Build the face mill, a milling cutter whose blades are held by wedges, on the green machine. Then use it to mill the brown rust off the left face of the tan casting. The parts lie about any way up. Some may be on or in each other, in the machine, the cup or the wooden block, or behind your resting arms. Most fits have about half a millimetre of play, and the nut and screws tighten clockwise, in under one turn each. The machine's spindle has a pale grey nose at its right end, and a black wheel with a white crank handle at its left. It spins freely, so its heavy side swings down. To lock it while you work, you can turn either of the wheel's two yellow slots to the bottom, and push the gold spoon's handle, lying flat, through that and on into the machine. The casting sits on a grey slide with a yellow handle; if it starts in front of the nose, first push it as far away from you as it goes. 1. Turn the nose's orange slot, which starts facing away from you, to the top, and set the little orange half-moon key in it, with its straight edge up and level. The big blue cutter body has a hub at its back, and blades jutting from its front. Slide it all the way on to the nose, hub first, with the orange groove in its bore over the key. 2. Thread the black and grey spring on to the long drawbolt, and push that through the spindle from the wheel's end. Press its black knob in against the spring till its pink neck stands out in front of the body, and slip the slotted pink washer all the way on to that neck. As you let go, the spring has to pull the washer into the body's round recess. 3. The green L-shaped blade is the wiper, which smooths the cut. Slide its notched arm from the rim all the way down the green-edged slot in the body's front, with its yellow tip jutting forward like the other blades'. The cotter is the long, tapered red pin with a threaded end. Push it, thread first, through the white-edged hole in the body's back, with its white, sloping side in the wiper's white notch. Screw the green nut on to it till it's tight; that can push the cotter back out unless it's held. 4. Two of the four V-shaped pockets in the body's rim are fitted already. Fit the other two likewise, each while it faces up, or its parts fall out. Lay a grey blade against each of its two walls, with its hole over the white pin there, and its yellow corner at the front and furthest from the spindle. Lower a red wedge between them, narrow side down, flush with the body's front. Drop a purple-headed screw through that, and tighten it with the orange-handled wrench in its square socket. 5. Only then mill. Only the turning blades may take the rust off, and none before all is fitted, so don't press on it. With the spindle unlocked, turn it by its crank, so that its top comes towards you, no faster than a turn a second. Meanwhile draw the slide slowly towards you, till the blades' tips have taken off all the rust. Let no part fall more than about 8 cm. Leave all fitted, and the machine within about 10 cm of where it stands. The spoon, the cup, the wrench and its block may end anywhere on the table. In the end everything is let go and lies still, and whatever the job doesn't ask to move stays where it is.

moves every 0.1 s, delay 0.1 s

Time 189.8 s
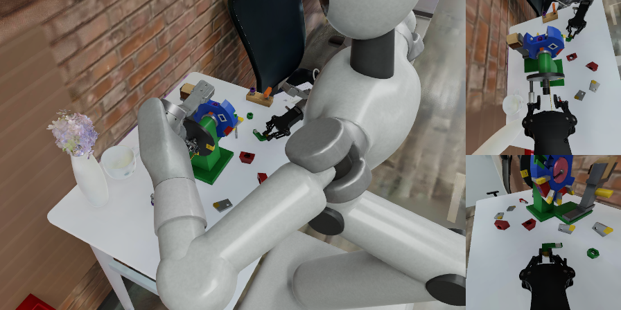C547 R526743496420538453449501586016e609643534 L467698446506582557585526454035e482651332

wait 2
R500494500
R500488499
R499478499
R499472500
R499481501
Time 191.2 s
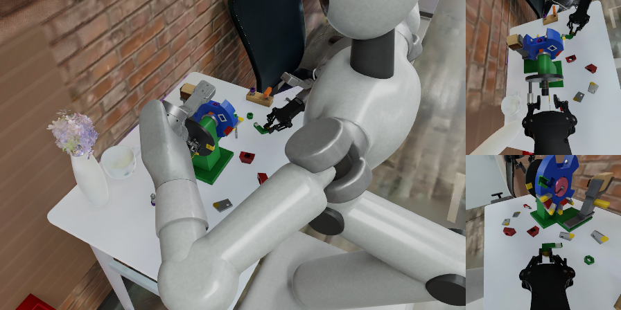C547 R527731494425541448445506583016e617636533 L472698446508580560587524457035e484652330

R493467497496491494490 L537508498506497492500
R492467498497492495490 L537507498506497492500
R493467497497491494490 L537509500507497491500
R493465495496490493490 L537511503508496490500
R492469496497492495490 L532511502506497491500
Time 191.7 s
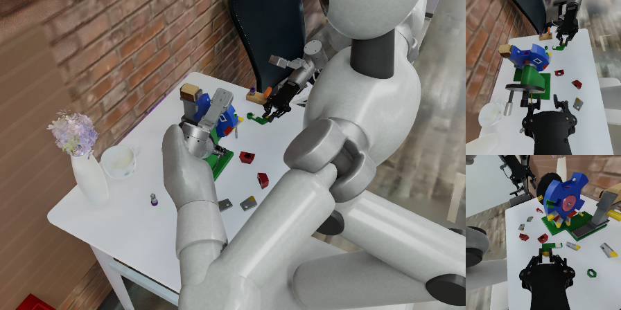C547 R525717492440545434434519573016e622631532 L487702447514571569592516465035e491656323

R493468495496491494490 L528513505507497491500
R494465493495489492490 L526516510509496490500e518519495
R492471495497492495490 L523516507506497491500e515518498
R490474491497492494490 L516519511506496490500
R490474484495489491490 L512523516508494489500
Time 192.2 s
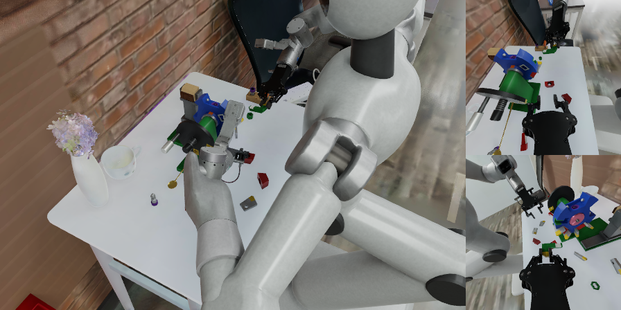C547 R523701487460547421427536558016e618630533 L500709451520556580596504473035e499663320

R489479487497491495490 L511521511506496491500
R488488486498493496490 L508515506503498493500
R489492484497494495490 L504511505503498495500
R489493484497494496490e479508504 L504510505502498496500
R491495487498495497490e483508503 L503509504501498497500
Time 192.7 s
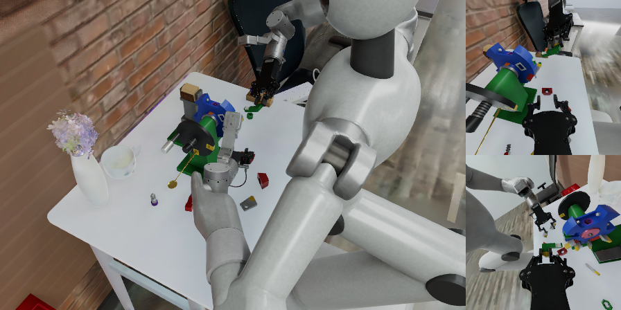C547 R518694480475545415424545547016e609631536 L504715455522548585597496478035e503669322

R495498488498496497490 L502507503
R496498491498497497490 L502507502501499498500
R496498495 L501505501
R495500498 L500504500
R494502500500499500490 L500502500
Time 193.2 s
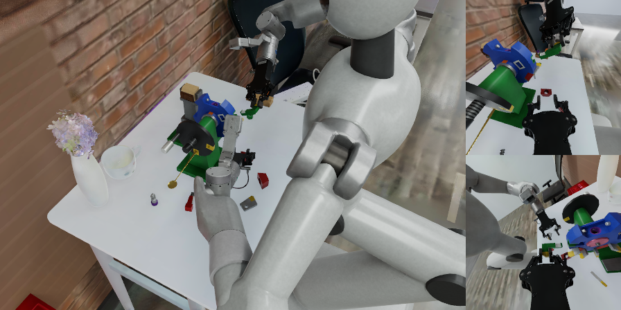C547 R516692476481544412424549541016e603633537 L505717457522545586598493479035e504671323

R493503501
R494503501
R494503501
R497502500
hold
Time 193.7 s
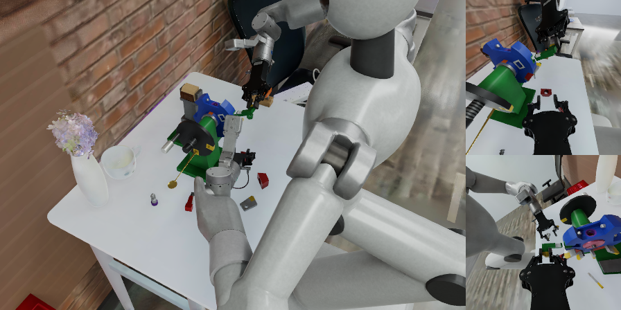C547 R513694477482544412423549541016e600634537 L505717457522545586598493479035e504671323

hold
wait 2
R499501501499499499490
R498502502498499499490
R497503502
R498503501
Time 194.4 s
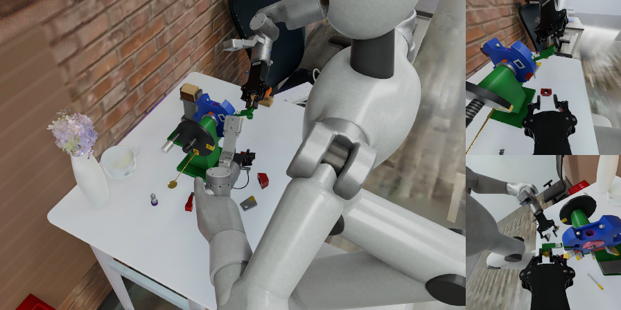C547 R512694477483543411423551539016e598634537 L505717457522545586598493479035e504671323

R498502501
R498502501
R499502501
R499501501
R499501501
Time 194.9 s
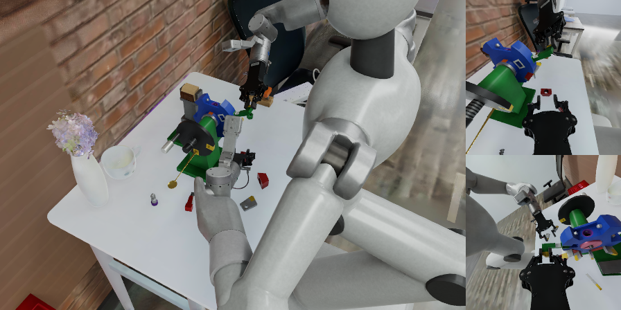C547 R511695478483543411423551539016e597635537 L505717457522545586598493479035e504671323

R498501501
R498501501
R498501501
hold
R498501501
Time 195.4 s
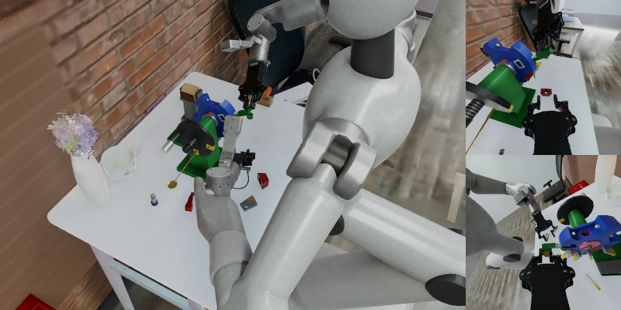C547 R511695478483543411423551539016e596635537 L505717457522545586598493479035e504671323

R498501501
R498502501
Re497495500
Re498495500
hold
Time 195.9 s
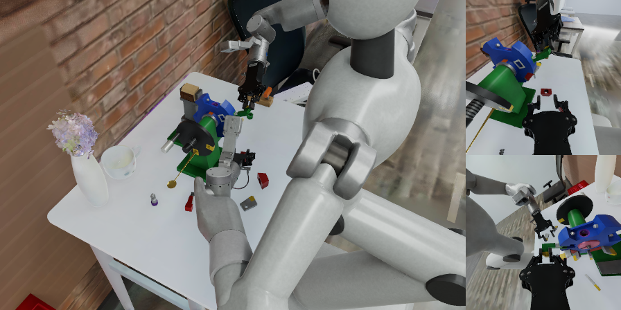C547 R510695478483543411423551539016e595634537 L505717457522545586598493479035e504671323

hold
hold
hold
hold
R499501501
R497501502
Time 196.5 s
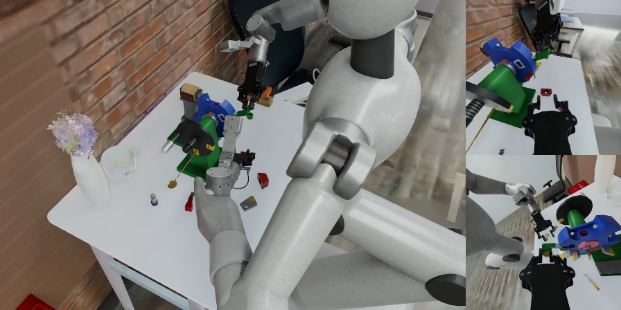C547 R510695478483543411423551539016e594634537 L505717457522545586598493479035e504671323

R496502502
R496503502
R496503502
R496503502
R495503502
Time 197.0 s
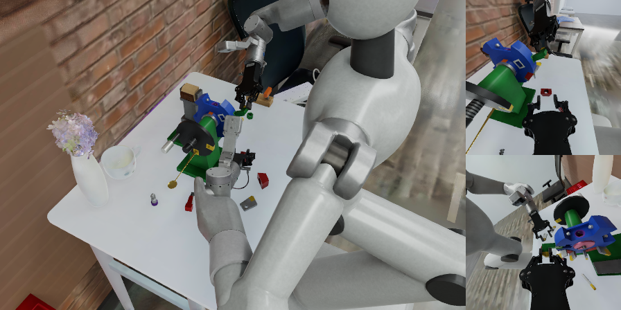C547 R508697479483543411423551540016e592634537 L505717457522545586598493479035e504671323

R495503502
R496503502
R496503502
R496503502
R496503502
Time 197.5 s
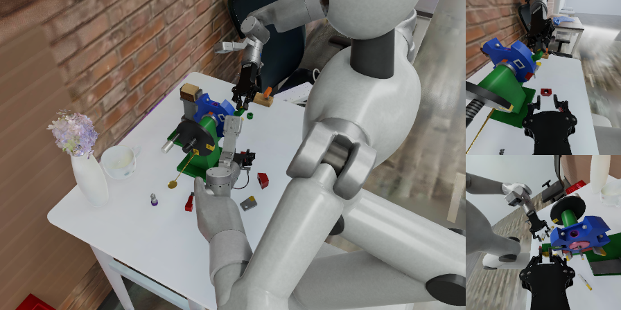C547 R505698481483543411423551540016e589635537 L505717457522545586598493479035e504671323

R495503502
R495503502
R496503502
R496503502
R498502501e495496500
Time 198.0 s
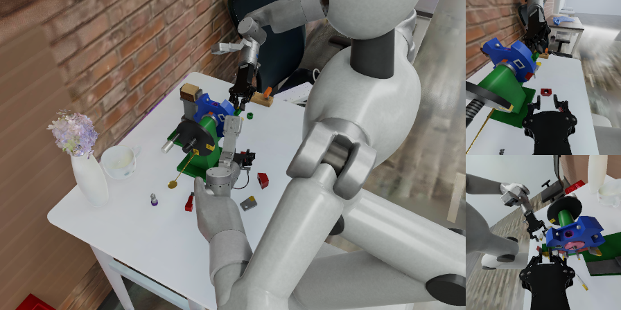C547 R503700482483543411423551539016e587636537 L505717457522545586598493479035e504671323

R499501501e497495500
R500500500
hold
hold
hold
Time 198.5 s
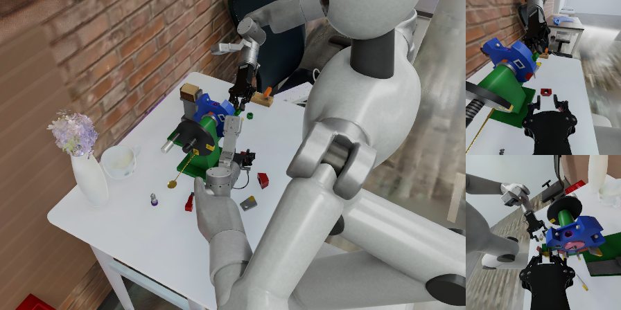C547 R503700482483543411423551539016e586635537 L505717457522545586598493479035e504671323

hold
R500500500500500500514
R500500500499500500508
R500500500499500500506
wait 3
R501496508
R503493515
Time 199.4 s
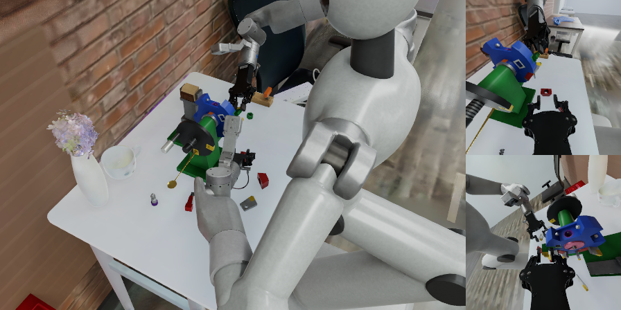C547 R504699483484542411423552538024e586635537 L505717457522545586598493479035e504671323

R501495513
R501495512
R502494512
R501494513
R501495511
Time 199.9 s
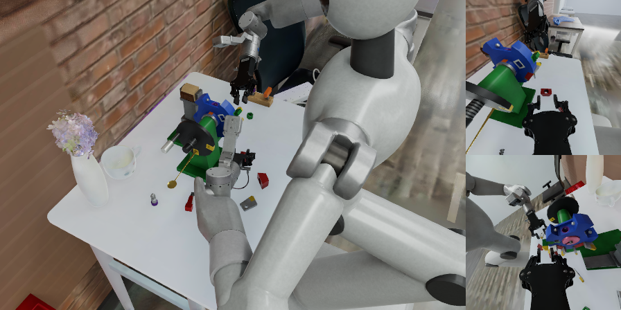C547 R505697488483542411423551538024e587634537 L505717457522545586598493479035e504671323

R501496509
R500497508
R500497507
R501497507
R501497507e499493500
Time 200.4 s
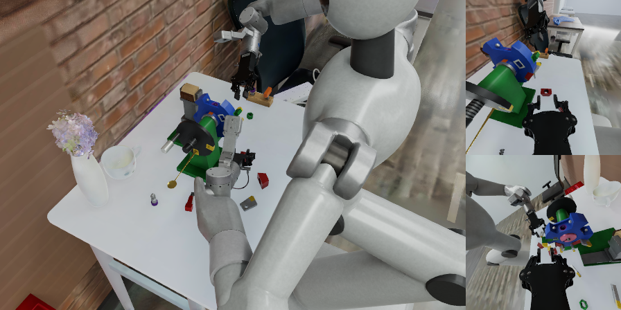C547 R505695492483542411423551538024e588633537 L505717457522545586598493479035e504671323

R500498506e498492500
R499498503
hold
hold
hold
